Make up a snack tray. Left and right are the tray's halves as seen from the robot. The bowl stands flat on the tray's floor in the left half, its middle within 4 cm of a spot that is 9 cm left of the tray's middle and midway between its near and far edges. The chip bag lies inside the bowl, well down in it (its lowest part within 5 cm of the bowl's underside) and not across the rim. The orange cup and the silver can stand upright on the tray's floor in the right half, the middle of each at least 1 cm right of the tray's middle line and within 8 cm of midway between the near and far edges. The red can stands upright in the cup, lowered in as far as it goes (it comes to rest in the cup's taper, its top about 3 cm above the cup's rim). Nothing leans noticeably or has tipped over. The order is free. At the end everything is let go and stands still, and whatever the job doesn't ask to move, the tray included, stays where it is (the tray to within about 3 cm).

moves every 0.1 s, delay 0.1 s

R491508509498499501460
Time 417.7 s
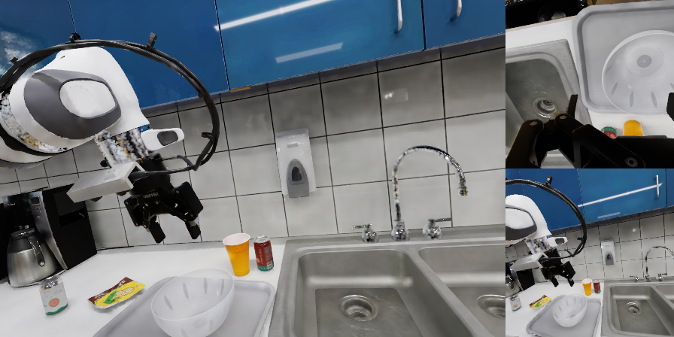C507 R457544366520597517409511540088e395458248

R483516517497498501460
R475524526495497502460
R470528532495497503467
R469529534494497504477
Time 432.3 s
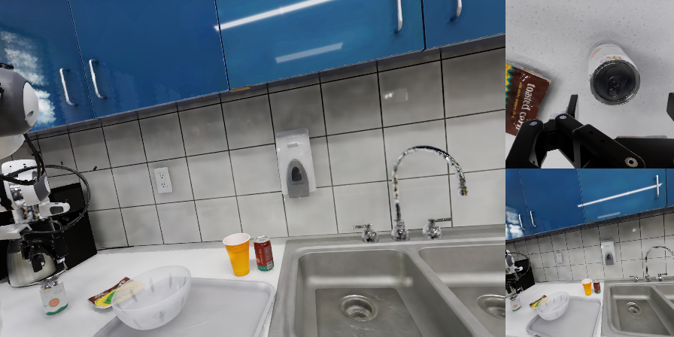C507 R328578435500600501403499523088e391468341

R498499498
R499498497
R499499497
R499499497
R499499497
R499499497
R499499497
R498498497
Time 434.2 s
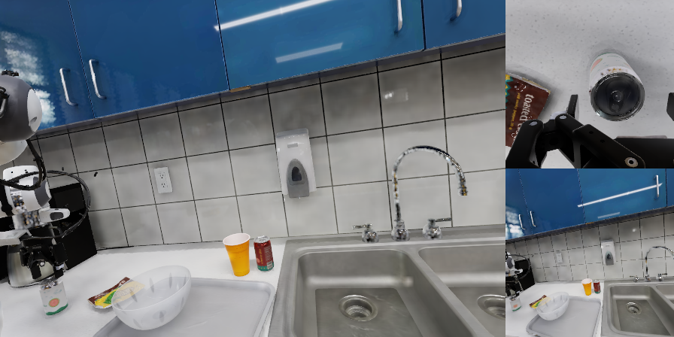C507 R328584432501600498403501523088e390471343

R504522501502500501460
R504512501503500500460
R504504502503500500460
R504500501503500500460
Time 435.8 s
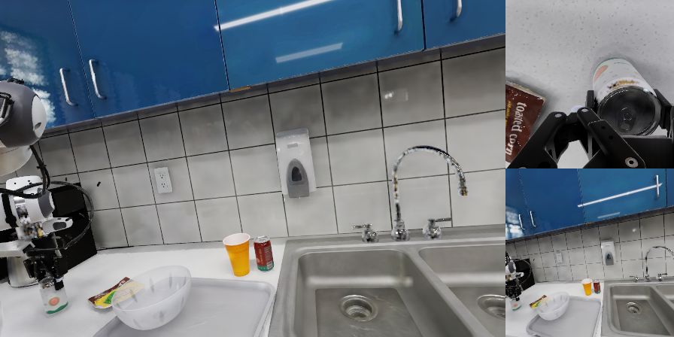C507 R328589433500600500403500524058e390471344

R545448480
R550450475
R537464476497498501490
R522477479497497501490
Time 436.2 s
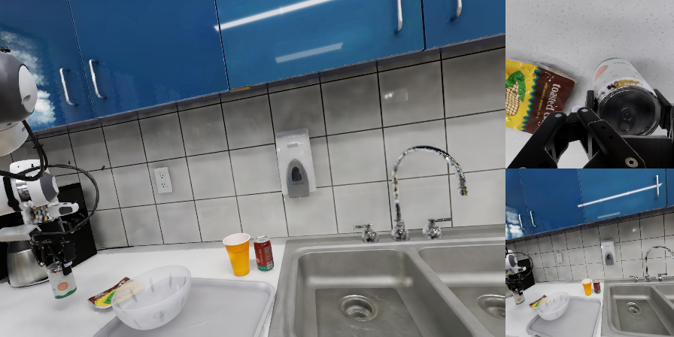C507 R341577431501600502403501525058e395464336

R508487482497497501490
R500492486497497502490
R498493489497497502490
R498492491497498502490
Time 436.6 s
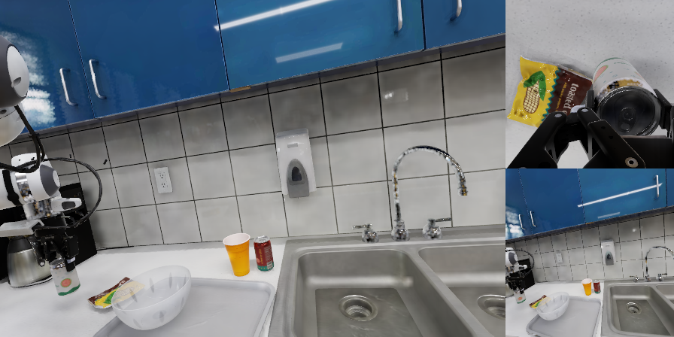C507 R344575429502600502403502525058e396461333

R498491493498498502490
R498491493498498502490
R498491493498498502490
R498491493498498502490
R498490493498498502490
R499491494498498502490
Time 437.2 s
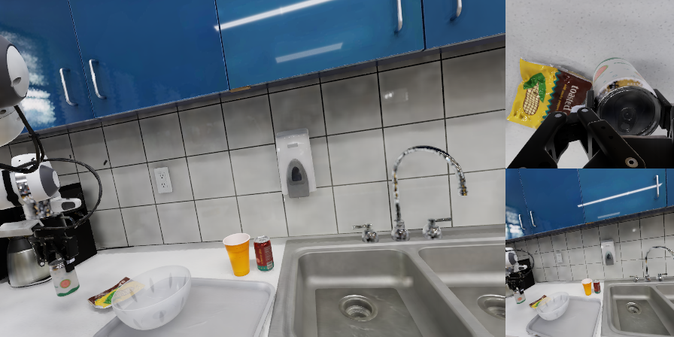C507 R343575428502600501403501524058e396460332

R500493495
R501495496
R501497496
R501497496
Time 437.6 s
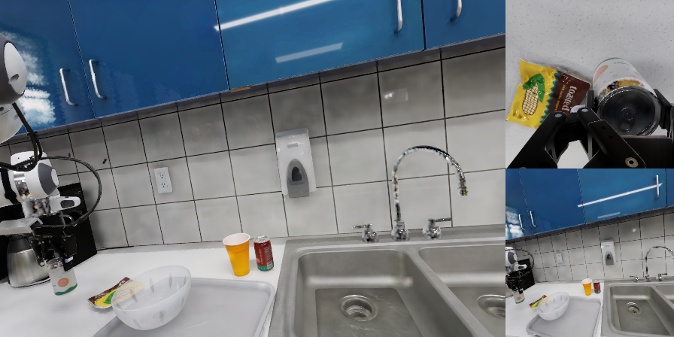C507 R343574428501600501403500524058e397460332

R501497497
R501497497
R501497497
R501497497
R501497497
R501496497
R501497498
R501497498
R500498499
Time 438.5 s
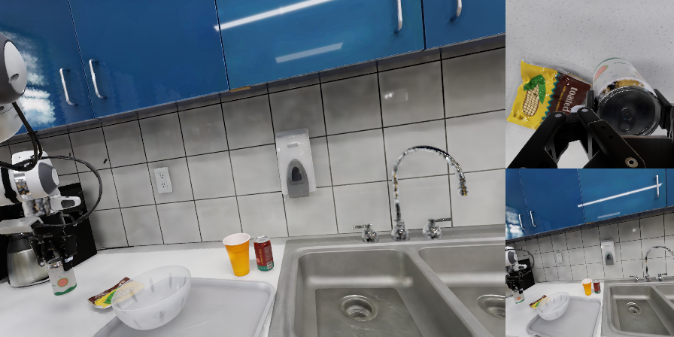C507 R343574427500600500403500523058e397460331

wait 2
R513492495
R525485490
R526484490
R533481487
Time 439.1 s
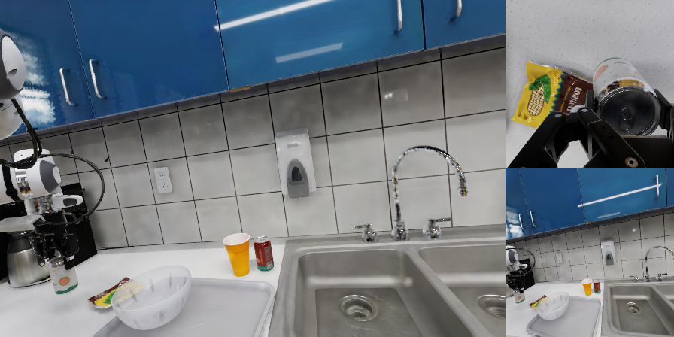C507 R346572426500600500403500523058e398458329

R535481484
R540480482
R532484485
R535485485
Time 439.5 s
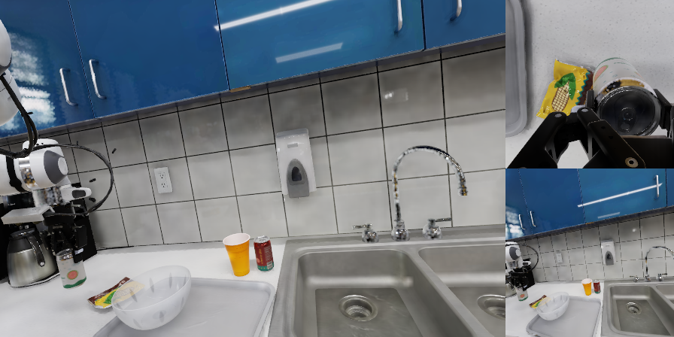C507 R356567423500600499403500523058e401454322

R537485484
R542485483
R535487487
R536486486
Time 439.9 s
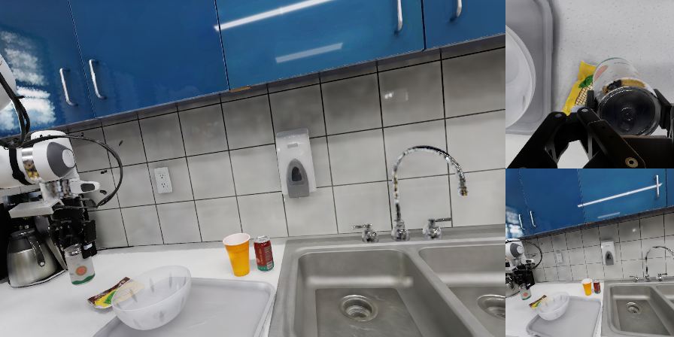C507 R367563418500600499403500523058e403451315

R537486486
R542486484
R534488488
R536489487
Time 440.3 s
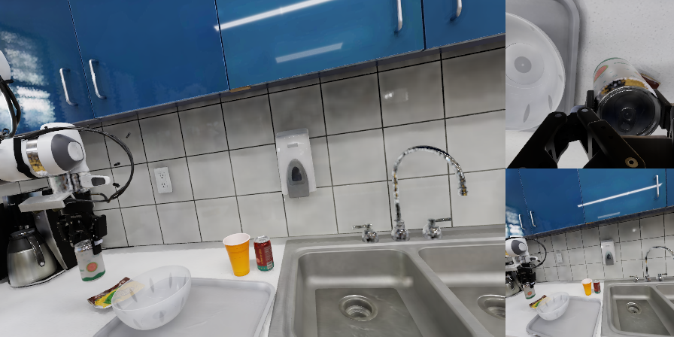C507 R377560414500600499403500523058e404448307

R537489486
R542489485
R534490488
R536491488
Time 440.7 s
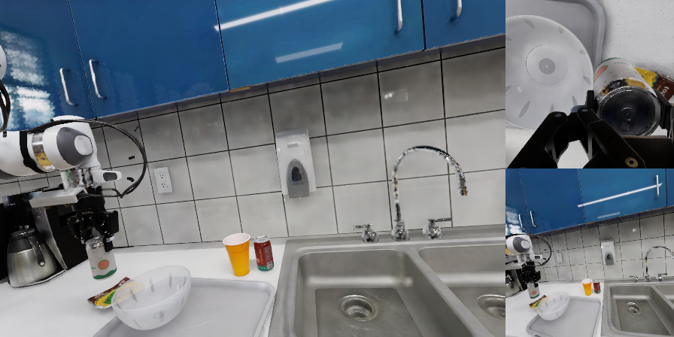C507 R388558410500600499403501523058e406447301

R537492487
R542492485
R534493489
R535493488
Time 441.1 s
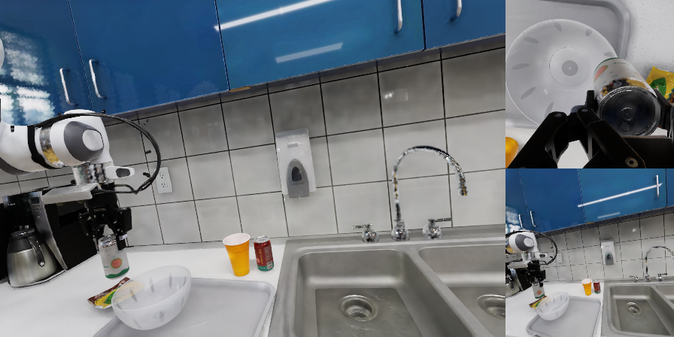C507 R400557405500600499403501523058e406446295

R536494488
R542495486
R534495489
R536496489
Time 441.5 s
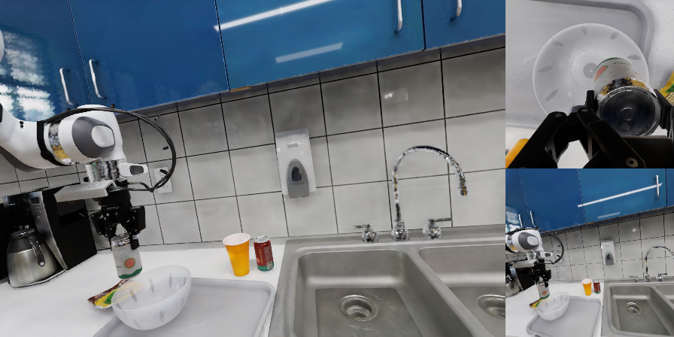C507 R410556401500600499403500523058e407446290

R537497489
R543498488
R536498491
R538500491
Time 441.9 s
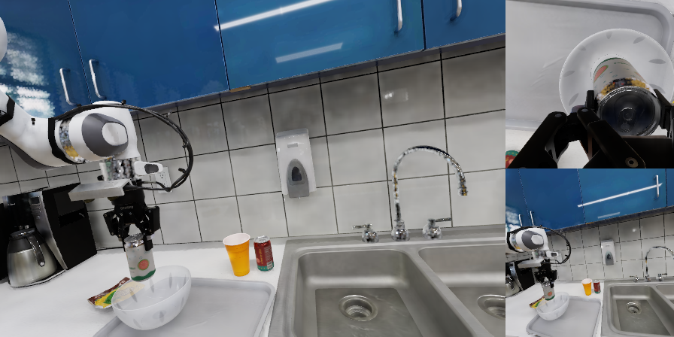C507 R421557396499600499403499523058e408446287

R540502491
R545504489
R539502493502499498490
R541505494502499497490
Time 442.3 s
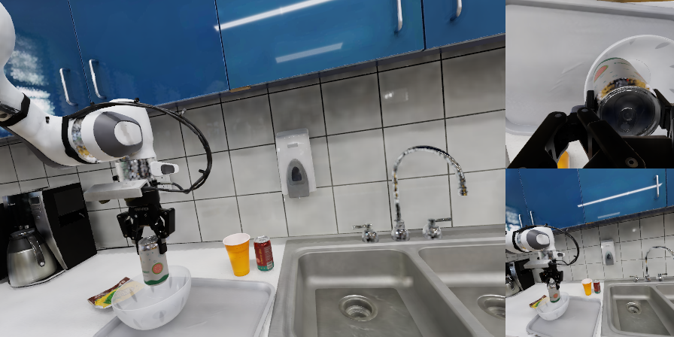C507 R431558392497600498403498524058e409446285

R542507494503499497490
R547510492503499497490
R539508495502499497490
R540511495502499497490
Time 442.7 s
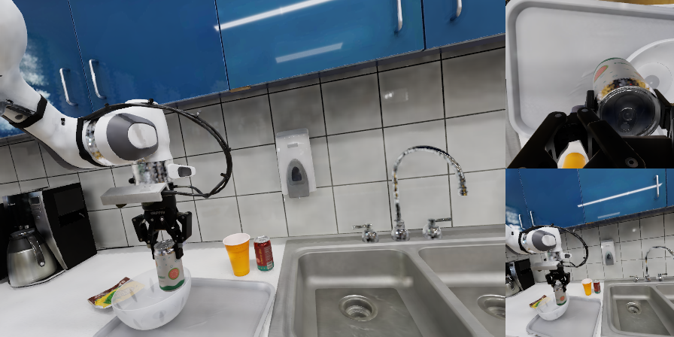C507 R441561387497600498403497524058e410446284

R541514496502498496490
R546519495502498496490
R540517497501499496490
R539522498501499497490
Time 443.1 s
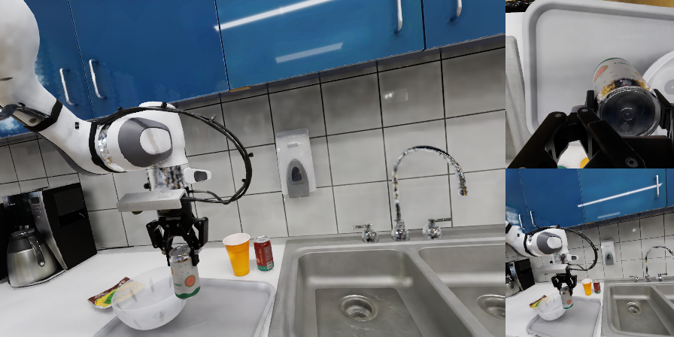C507 R451565383497600499403497524058e411446285

R539526499501499497490
R542531498501499497490
R536526499500499497490
R532532500500499497490
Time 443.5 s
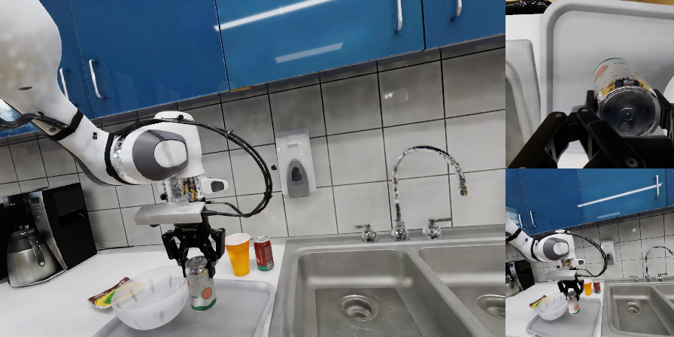C507 R459571380497600500403497524058e413446288

R529537502500498496490
R526538503500498496490
R522536504500499497490
R518532506
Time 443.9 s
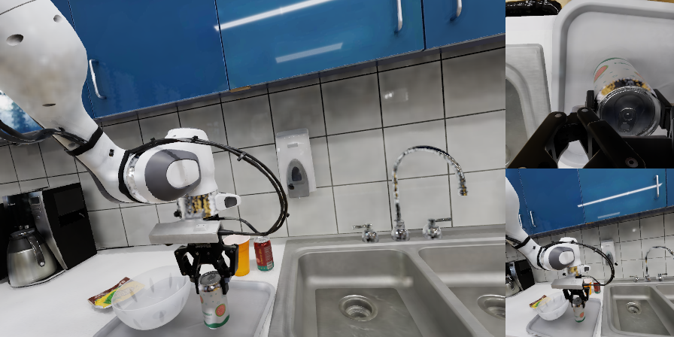C507 R465581378498600499403498524058e417446295

R514526508
R511523509
R510515509502499498522
R509510508502499498521
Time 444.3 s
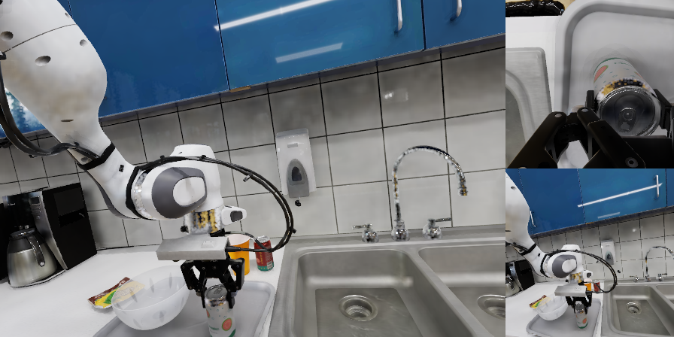C507 R466588377498600498403499523058e419447301

R508505508502499498522
R508503507501500498515
R507503507501500499506
R507503507
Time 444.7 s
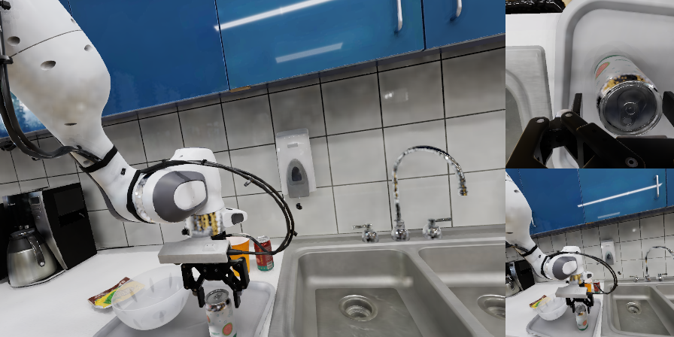C507 R467589378499600499403499523080e420448302

R507503507
R507503506
R507503506
R507503506
R507503506
R507503506
R507489506
R506475506
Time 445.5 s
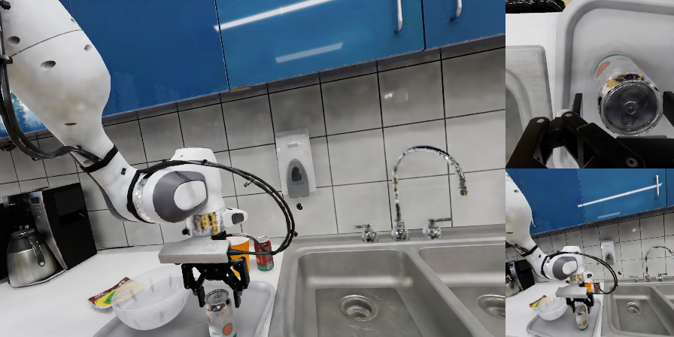C507 R467589378499600500403499523080e419448302

R505468508
R502463507500499498500
R500466518499499497500
R497472529498500496500
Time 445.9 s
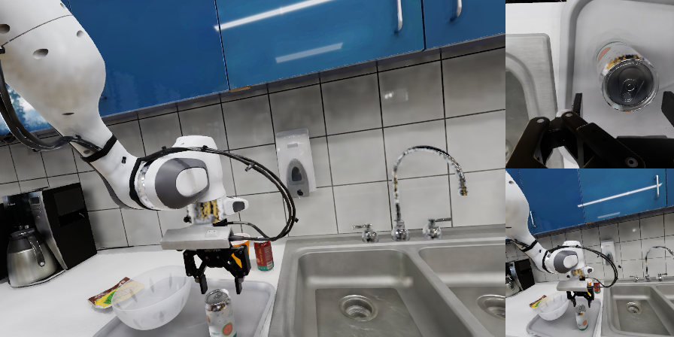C507 R469582381499600501403499523080e418447300

R496479533497500496500
R495485540497501496500
R497491544496501495500
R498494549496502495500
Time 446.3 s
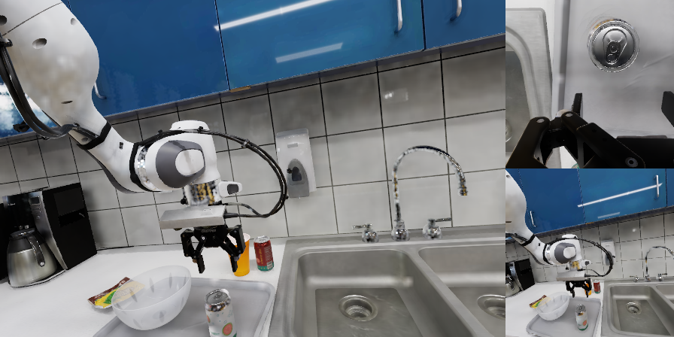C507 R467574390501600503402501521080e417447300

R500499539495502495500
R500500541495502495460
R501500543495502495460
R501499548496502495463
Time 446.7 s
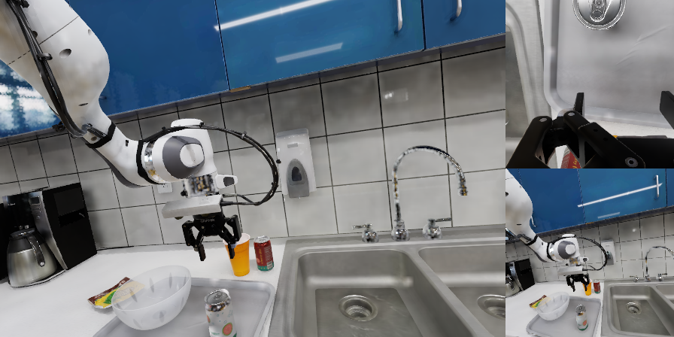C507 R466572401504600502402503521072e419449307

R501500539496502496473
R501501541496502495482
R501501543496502495492
R500500549496502494500
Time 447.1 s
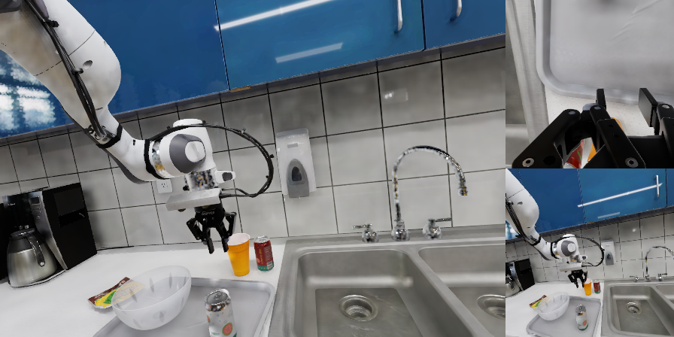C507 R465571413506600501402505521039e420451314

R500501540496502495500
R500502543496502495500
R500503545496502494500
R500502550497502494500
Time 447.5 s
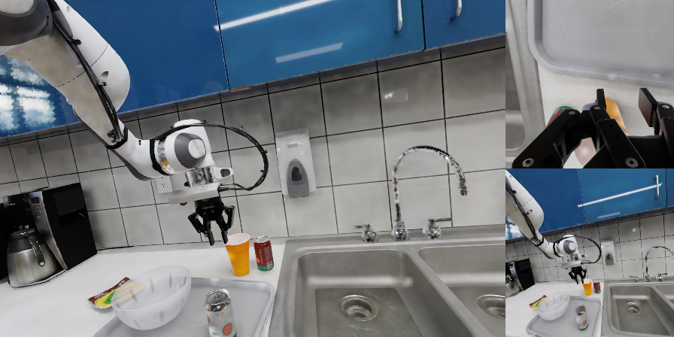C507 R464570424508600500403508521039e421454322

R501503541497502494500
R501504540497502495500
R502505537496502495500
R502504536497502495500
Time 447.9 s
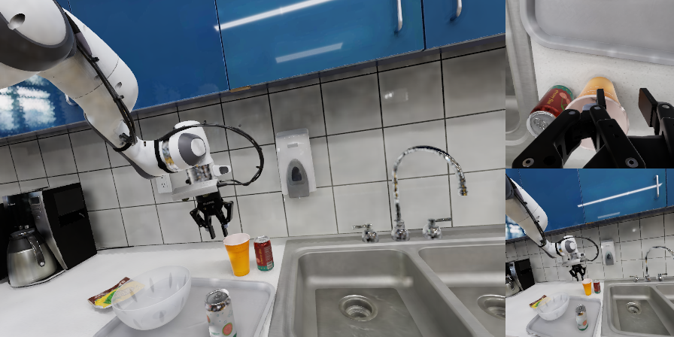C507 R463569435510599499403510521039e421459330

R501505534497502495500
R501505530497503495500
R502505523497503495500
R502506519497503495500
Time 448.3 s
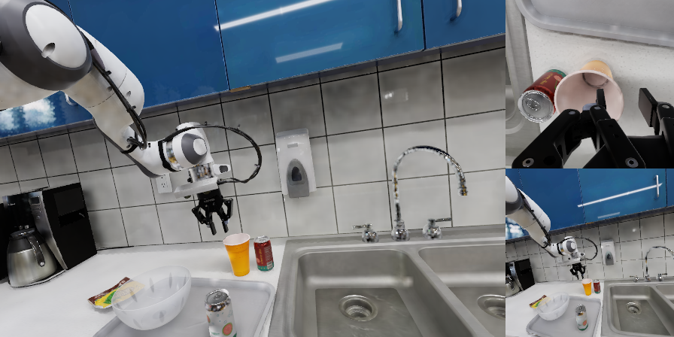C507 R463569443512599499403512521039e422463336

R502506516497502495500
R502506515498502496500
R502507514498502496500
R502507514498502496500
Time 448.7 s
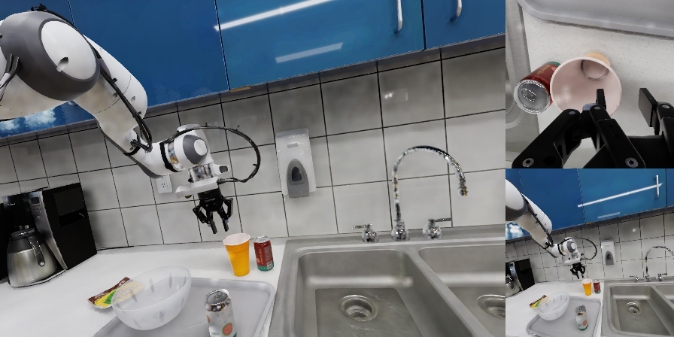C507 R463570448513599498403513521039e422466340

R501507513498503496500
R501506510498503496500
R501505507497502496500
R502504505497502496500
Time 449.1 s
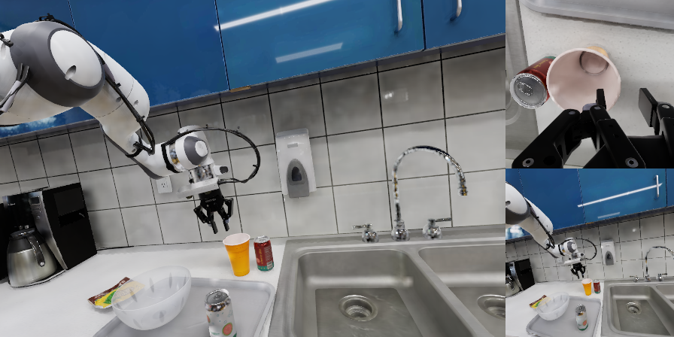C507 R462571450513599498403513521039e422467341

R502503504498502496500
R502503504498502496500
R501504503498502496500
R501504503498502496500
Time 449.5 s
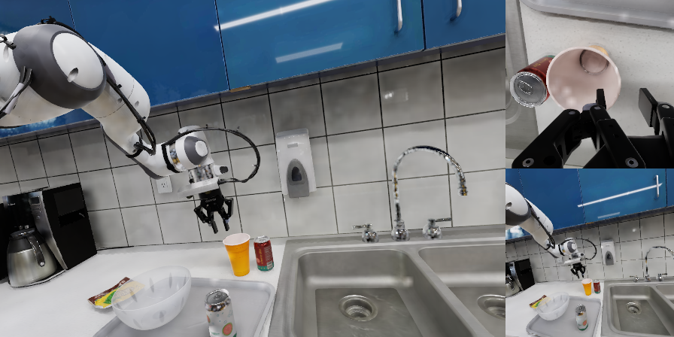C507 R463571450514599498403514521039e422468342

R501504503498502496500
R502504503498502496500
R502504503498503497500
R501504503498502497500
R501503502499502498500
R501502502
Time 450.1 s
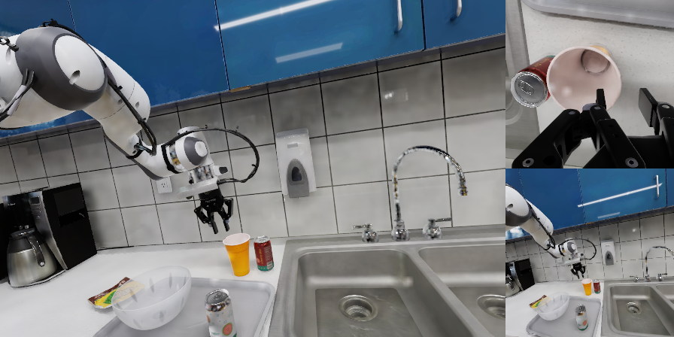C507 R463571450515599497403515521039e422468342

R501502502
R501502502
R501502502
R501502502
R501502502
R500502502
R500502501
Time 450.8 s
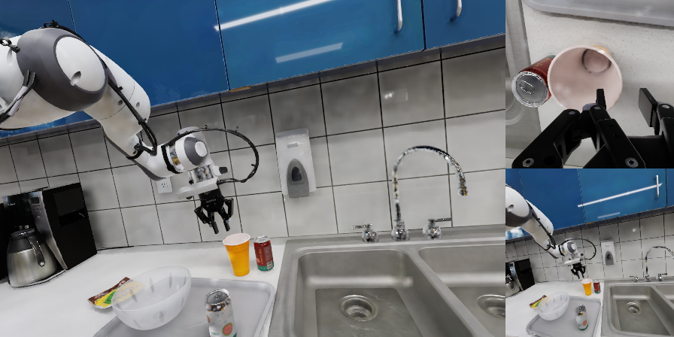C507 R463572451516599497404516522039e422468343

hold
hold
hold
hold
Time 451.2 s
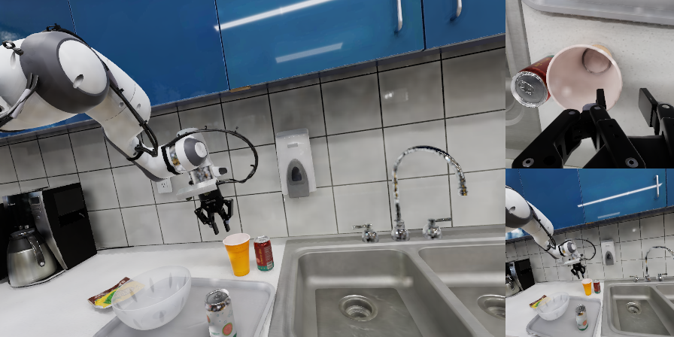C507 R463572451516599496404517523039e422469344

hold
R502506498
R504513496
R504522496
R504529497
R504531498
R504530499
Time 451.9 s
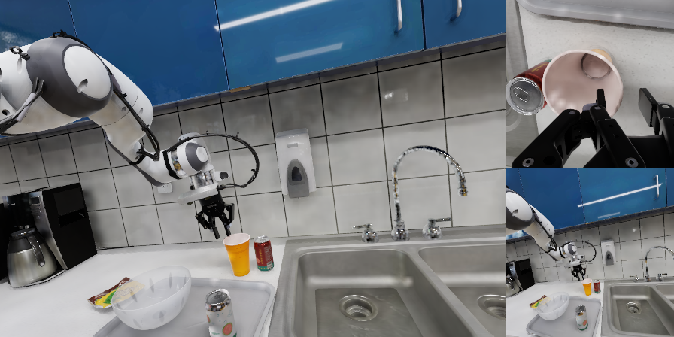C507 R463578450516599494404517522039e423471345

R504520499502500500460
R503511499502500500460
R503504498502500500463
R503500499502500500473
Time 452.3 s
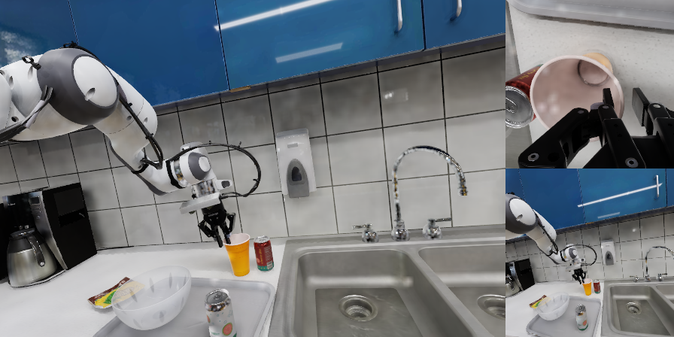C507 R463583450516599494404517522022e423473347

R503500499502500500483
R503500499502500500491
R503500499502500500492
R503500499502500500492
R503500498
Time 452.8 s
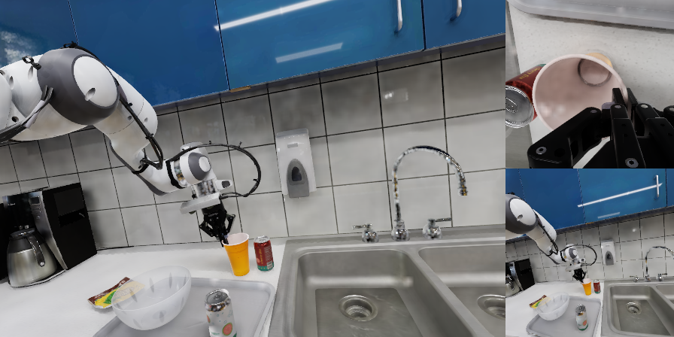C507 R463583450516599494404517522008e423473347

R502500497
R500500497
R499500496
R498489495
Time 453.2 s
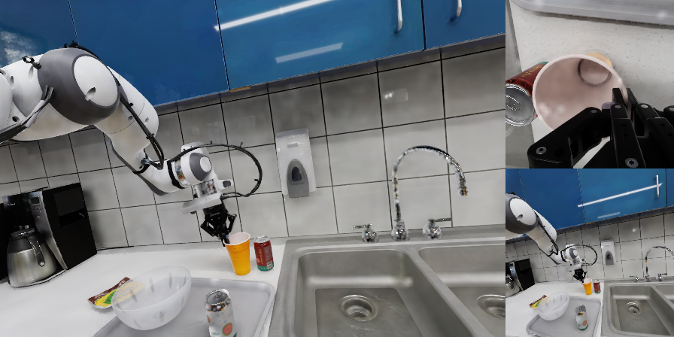C507 R464583451516599495404517523008e423473347

R498479493
R497470485
R495465477
R495472476
R495481478
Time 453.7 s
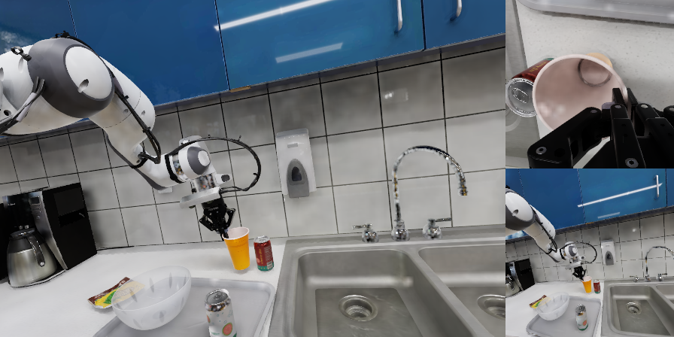C507 R464577450517599497404517523008e423470344

R496490483
R497496486
R497498489
R498497490
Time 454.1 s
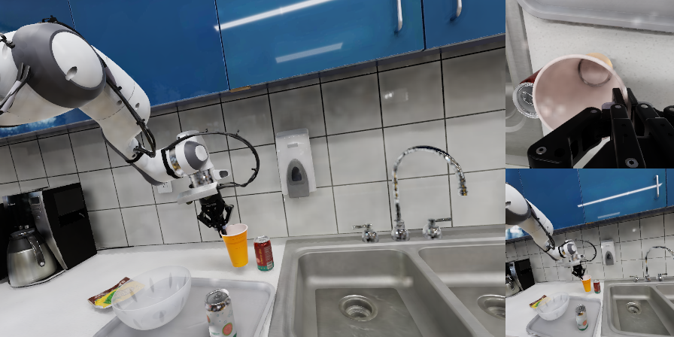C507 R464575448516599497404517524008e422467342

R498496491
R498496492
R498496492
R498496492
R498496492
R498495492
R498495492
R498496494
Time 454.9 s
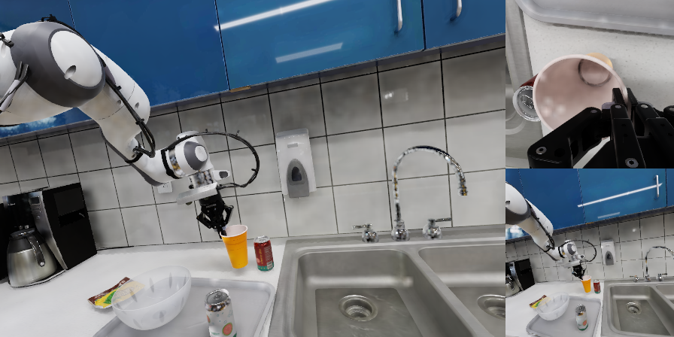C507 R463575447516599496404517523008e422467341

R499497495
R499498496
R499498496
R499498496
R499498497
R499498497
R499498497
R499498497
R499498497
R499498497
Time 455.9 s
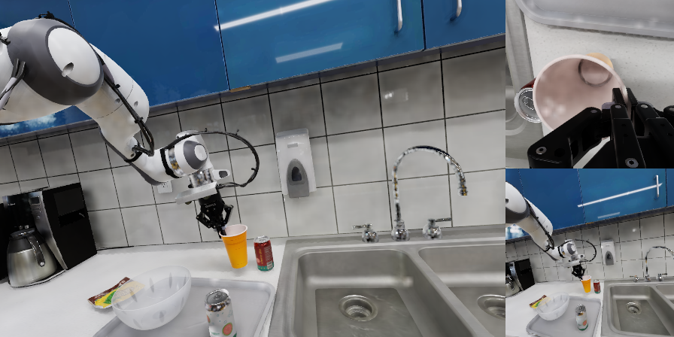C507 R463574446516599496404517523008e422466341

R499498498
hold
hold
hold
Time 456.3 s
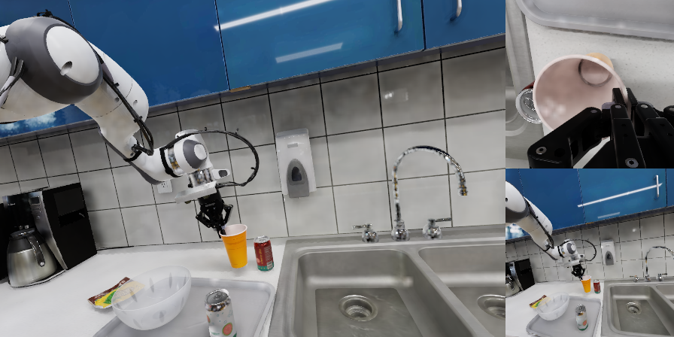C507 R463574445516599496404517523008e422466340

hold
R497496486
R494492472
R494491472
R493492464
R492495460
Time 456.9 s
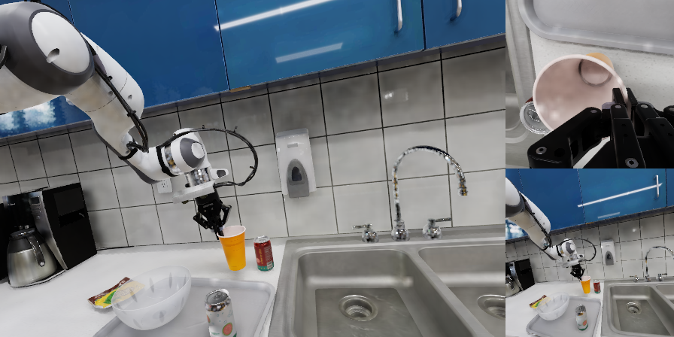C507 R462572439516599494404517523008e421463336

R491498454
R493499464
R493501463503500499492
R493503461504501499492
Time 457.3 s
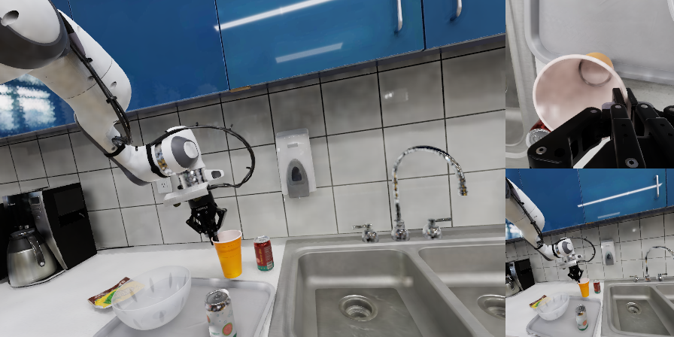C507 R459572426516599493404517521008e419456326

R492506457504501499492
R494505466503502499492
R493508466503502499492
R493511466504502499492
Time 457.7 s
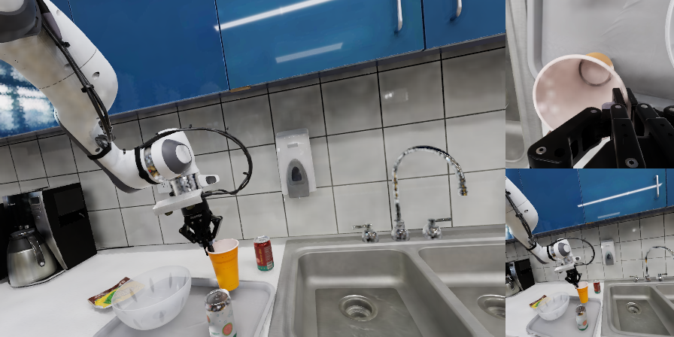C507 R457574416516598493404517520008e418452319

R494512470504502499492
R496515478504502500492
R498515488504503500492
R501515497504503499492
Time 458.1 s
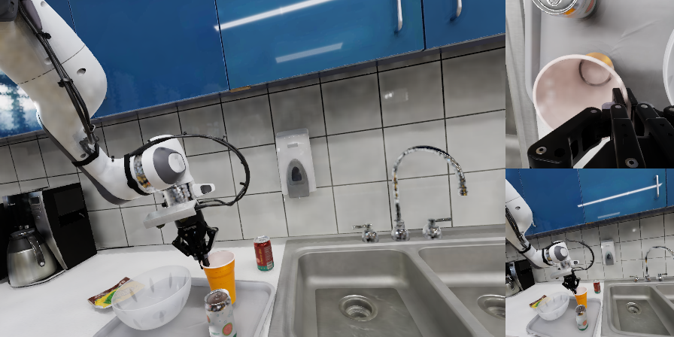C507 R455579406516599493403517519008e417450314

R502515503503503499492
R503510506503503499524
R504507509503503499524
R504505510503503499523
